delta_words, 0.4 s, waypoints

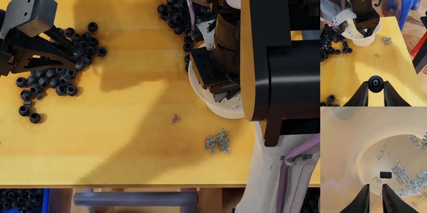R 97 723 442, -3 100 -5, 96 4 29, 13. L -127 597 426, 87 48 -6, -7 1 -100, 16. Camera 755, 0 87 50, 100 0 0

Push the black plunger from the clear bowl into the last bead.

R right 5 up 6 away 10 tipaway 3 cw 48 tipright 3 open 1 L left 1 down 3 near 2 tipaway 0 close 16
